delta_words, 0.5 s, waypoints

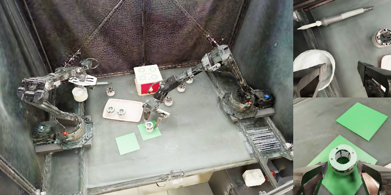R 21 1005 687, -36 68 -64, -86 2 51, 52. L -338 941 902, 7 93 37, 98 0 -18, 53. Camera 1040, 0 75 66, 100 0 0

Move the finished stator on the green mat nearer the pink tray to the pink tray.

R left 8 down 6 near 9 tipleft 1 open 1 L right 0
